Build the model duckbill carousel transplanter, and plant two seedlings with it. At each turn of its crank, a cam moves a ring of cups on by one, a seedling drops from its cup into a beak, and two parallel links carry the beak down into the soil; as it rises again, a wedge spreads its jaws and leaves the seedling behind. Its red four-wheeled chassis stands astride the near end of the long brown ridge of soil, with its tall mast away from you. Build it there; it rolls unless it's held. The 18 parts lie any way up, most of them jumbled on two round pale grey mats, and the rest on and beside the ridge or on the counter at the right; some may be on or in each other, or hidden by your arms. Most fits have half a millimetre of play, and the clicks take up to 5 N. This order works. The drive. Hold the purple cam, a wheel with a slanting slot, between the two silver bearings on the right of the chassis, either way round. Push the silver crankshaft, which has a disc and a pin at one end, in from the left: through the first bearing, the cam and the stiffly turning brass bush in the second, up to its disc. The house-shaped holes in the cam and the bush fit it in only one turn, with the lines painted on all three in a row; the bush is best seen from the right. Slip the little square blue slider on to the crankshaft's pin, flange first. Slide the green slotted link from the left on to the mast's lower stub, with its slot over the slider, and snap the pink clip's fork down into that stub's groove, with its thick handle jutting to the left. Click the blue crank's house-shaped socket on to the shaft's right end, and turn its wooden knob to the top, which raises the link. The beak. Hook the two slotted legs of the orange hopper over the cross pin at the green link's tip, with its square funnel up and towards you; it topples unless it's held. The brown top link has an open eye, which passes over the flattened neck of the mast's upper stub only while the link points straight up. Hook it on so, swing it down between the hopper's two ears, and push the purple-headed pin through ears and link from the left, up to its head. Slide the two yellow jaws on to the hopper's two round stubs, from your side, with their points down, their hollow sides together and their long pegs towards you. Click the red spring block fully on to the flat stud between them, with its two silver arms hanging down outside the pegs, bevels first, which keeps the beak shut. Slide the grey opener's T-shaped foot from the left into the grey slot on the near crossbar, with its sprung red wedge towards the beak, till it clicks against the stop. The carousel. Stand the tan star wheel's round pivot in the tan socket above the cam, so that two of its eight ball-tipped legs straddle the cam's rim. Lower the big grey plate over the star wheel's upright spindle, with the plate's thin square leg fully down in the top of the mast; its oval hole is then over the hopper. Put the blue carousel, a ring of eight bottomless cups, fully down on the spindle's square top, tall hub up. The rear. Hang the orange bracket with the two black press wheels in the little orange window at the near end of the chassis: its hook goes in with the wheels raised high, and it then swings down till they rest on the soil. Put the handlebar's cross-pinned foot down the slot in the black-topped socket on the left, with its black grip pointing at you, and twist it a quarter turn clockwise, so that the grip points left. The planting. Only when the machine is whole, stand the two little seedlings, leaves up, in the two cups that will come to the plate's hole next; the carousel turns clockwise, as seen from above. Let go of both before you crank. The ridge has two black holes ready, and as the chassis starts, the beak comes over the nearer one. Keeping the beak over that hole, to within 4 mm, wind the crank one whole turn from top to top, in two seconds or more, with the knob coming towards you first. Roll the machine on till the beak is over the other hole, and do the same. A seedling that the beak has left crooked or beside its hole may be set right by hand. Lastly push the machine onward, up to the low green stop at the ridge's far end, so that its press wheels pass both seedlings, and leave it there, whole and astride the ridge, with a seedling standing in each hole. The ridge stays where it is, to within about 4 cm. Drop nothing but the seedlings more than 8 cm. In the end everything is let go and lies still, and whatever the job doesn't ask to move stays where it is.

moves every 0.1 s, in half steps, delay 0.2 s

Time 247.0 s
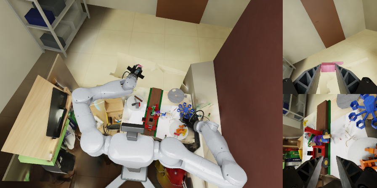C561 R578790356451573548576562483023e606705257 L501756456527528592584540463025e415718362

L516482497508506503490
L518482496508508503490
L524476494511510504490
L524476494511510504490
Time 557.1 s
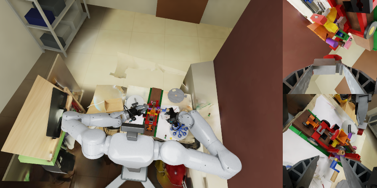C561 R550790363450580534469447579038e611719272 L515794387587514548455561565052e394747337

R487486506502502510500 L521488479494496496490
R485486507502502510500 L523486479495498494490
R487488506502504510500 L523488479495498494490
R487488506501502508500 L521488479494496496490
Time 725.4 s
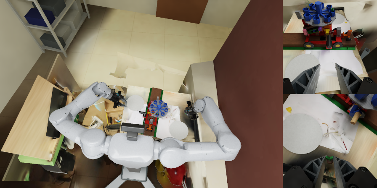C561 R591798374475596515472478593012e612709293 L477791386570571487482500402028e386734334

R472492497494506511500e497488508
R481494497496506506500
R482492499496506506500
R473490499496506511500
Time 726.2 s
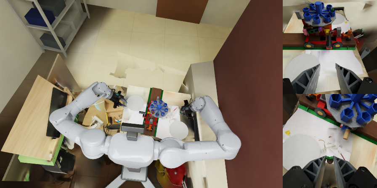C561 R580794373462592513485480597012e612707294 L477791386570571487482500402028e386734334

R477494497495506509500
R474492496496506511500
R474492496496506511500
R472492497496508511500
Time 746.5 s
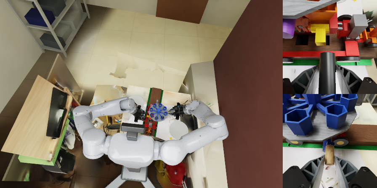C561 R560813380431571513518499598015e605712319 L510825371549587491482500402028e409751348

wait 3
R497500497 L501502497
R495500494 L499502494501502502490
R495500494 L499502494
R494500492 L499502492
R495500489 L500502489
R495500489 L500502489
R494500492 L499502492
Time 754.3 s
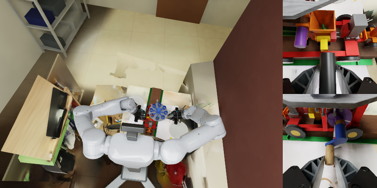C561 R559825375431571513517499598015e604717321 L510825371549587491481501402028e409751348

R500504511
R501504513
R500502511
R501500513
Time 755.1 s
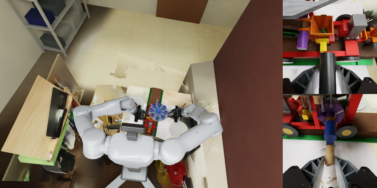C561 R560826380431571512517500599015e602719325 L510825371549587491481501402028e409751348

R500492515
R500490515
R500486515
R502480519
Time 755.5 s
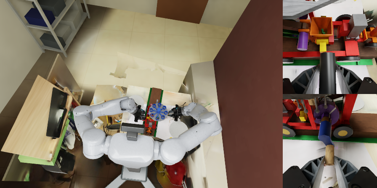C561 R561826382431571512517500599015e601719326 L510825371549587491481501402028e409751348

R500476520
R500476515
R498476510
R498476505
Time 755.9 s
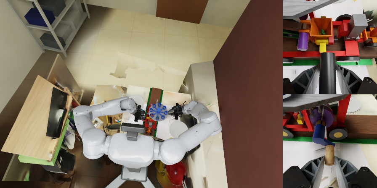C561 R561823384431572512517500598015e601718327 L510825371549587491481501402028e409751348

R496476502
R497478497
R495478494
R494480492
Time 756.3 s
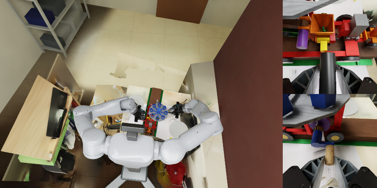C561 R561820385431572513518499598015e602716325 L510825371549587491481501402028e409751348

R495482489
R495482489
R494484487
R493486485
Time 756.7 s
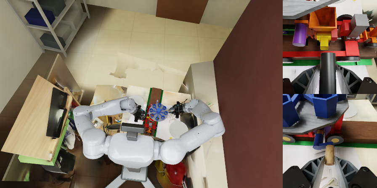C561 R561816384431572513518499598015e603714323 L510825371549587491481500402028e409751348

R493488485
R494492487
R494494487
R494496487
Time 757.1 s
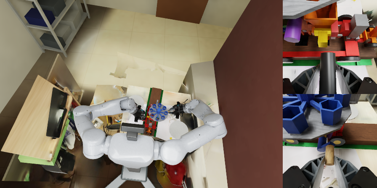C561 R561814383431571513518499598015e604713321 L510825371549587491481500402028e409751348

R495496489
R495498489
R494498487
R494498487
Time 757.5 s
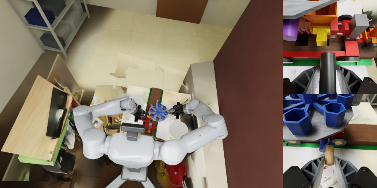C561 R561813382431571513518499598015e605712319 L510825371549587491481500402028e409751348

R494498487
R495500489
R495500489
R494500487
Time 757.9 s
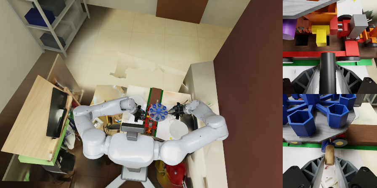C561 R561813381431571513518499598015e605712318 L510825371549587491481500402028e409751348

R494500487
R494500487
R494502487
R495502489
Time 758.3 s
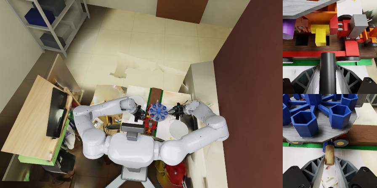C561 R560813380431571513518499598015e606711318 L510825371549587491481500402028e409751348

R494502492
R494502492
R494502492
R494502492
R494502492
R494502492
R494502492
R495502489
R495502485
R495502485
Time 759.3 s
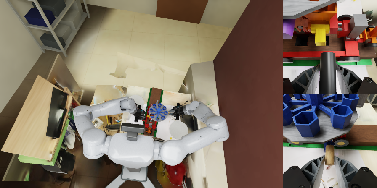C561 R560813379431571514518499598015e606711317 L510825371549587491481500402028e409751348

R495502485
R497502488
R496502491
R497502499 L501500506
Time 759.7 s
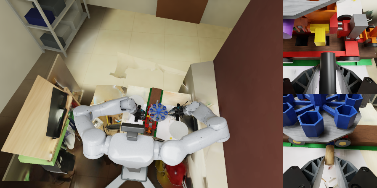C561 R560813378431571513518499598015e606711316 L510825371549587491481500402028e409751348

R500502504 L501500513
R501502513 L505500520
R501502517 L504500524
R501502517 L505500526
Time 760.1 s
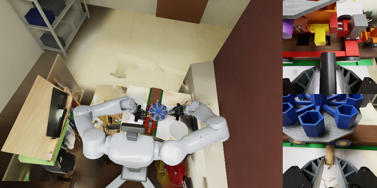C561 R560813379431571513518499598015e606711317 L510825372549587491481500402028e410751348

R500502509 L503500516
R501502506 L502500514
R500502509 L503500516
R500502511 L505500520
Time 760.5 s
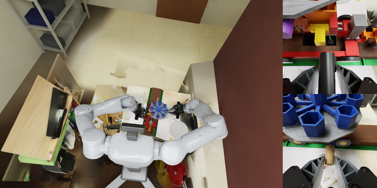C561 R561813382431571513518499598015e605712320 L511825375549587491481500402028e411751350

R500502511 L504500518
R500502509 L503500516
R501502506 L502500514
R500502504 L501500513
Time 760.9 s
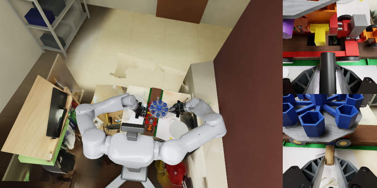C561 R561813385431571513518499598015e604713322 L511825378549587491481500402028e413750351

R500502504 L501500513
R500502504 L501500513
R499502503 L503500512
R499502503 L502500510
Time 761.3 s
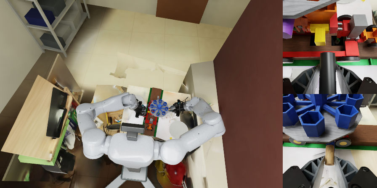C561 R562813387431571513518499598015e603713324 L512825380549587491481500402028e414750352

R498502501 L501500508
R498502501 L501500508
R499502503 L502500510
R499502503 L502500510
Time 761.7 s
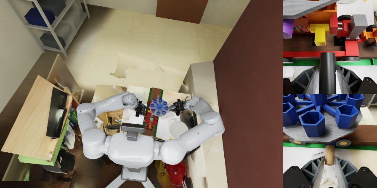C561 R562813388431571513518499598015e602714325 L512825381549587491481500402028e415750352

R498502501 L501500508
L501500506
R497502499 L501500506
R498502501 L501500508
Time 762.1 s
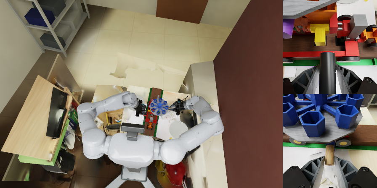C561 R562813389431571513518499598015e602714325 L512825383549587491481500402028e415750353

R498502501 L501498508
R498502501 L501500508
R498502501 L501500508
L501500506
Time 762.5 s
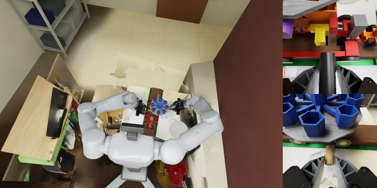C561 R562813390431571513518499598015e601714326 L512825383549587491481500402028e416750353

R497502497 L500500504
R498502496 L500500504
R498502496 L500500504
R498502496
R498502496
R498502496
R498502496
R497502497
R497504493
R497506488
R495508485
R494508483
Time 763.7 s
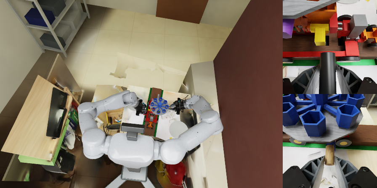C561 R563813391431571513518499598015e601714326 L513825384549587491481500402028e416750353

R495510485
R496508491
R497508493
R496510491
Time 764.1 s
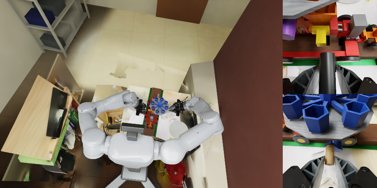C561 R562815388431571512517500599015e602715325 L513825385549587491481501402028e416750353

R497512493
R497512493
R498512495
R498514496
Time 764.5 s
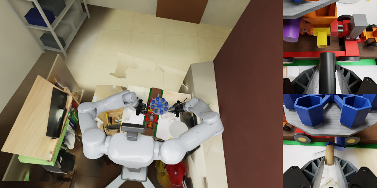C561 R562817386431571512517500599015e602715325 L513825385549587491481501402028e416750353

R499516498
R499516498
R498516501
R499516503
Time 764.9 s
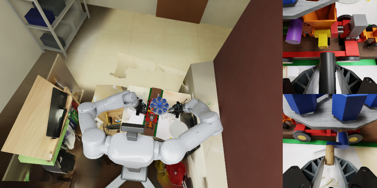C561 R562820386431571512517499599015e601717326 L513825385549587491481501402028e416750353

R501516506
R501516508
R500516511
R501514513
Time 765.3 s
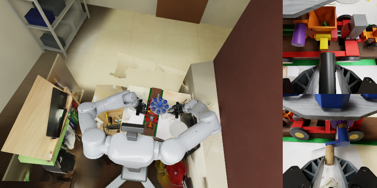C561 R562823386431571512517499599015e600719328 L513825385549587491481501402028e416750353

R502512514
R503510516
R504506518
R503504521
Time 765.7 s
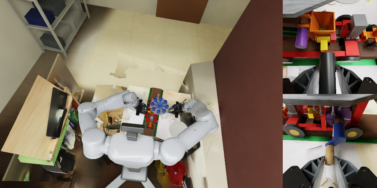C561 R562825389431571512517500599015e598722330 L513825385549587491481501402028e416750353

R504502523
R504498523
R504494523
R504490524
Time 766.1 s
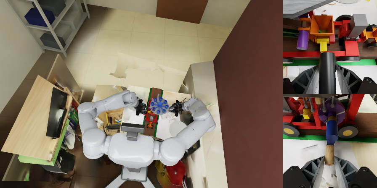C561 R563826392431571512517500599015e595725333 L513825385549587491481501402028e416750353

R504486524
R504484523
R502482519
R501480517
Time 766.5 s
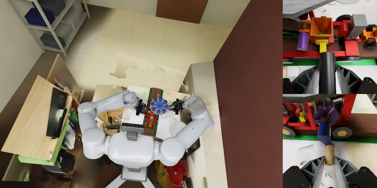C561 R563825395431571512517500599015e594726334 L513825385549587491481501402028e416750353

R502476514
R501474513
R501474506
R499474503
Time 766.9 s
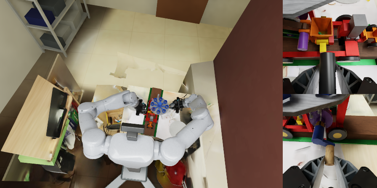C561 R564823398431571512517500599015e594725335 L513825384549587491481500402028e416750353

R499476498
R498478496
R498480495
R499482492
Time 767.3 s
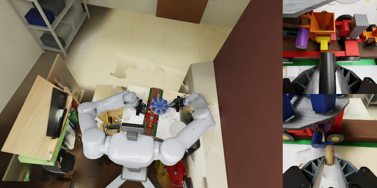C561 R564819399431571513518500598015e595722334 L513825384549587491481500402028e416750353

R498482490
R497484488
R499490492
R499492492
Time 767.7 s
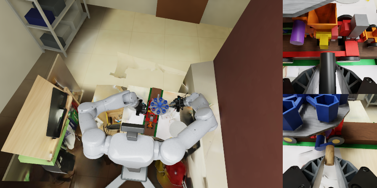C561 R564815397431571513517499598015e597719332 L513825384549587491481500402028e416750353

R498492490
R498494490
R498494490
R497494488
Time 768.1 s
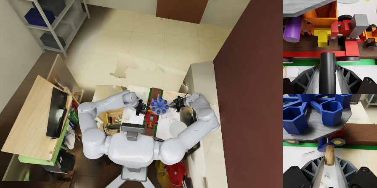C561 R563814396431571513517499598015e598718330 L513825384549587491481500402028e416750353

R497496488
R497498488
R498498490
R497498488
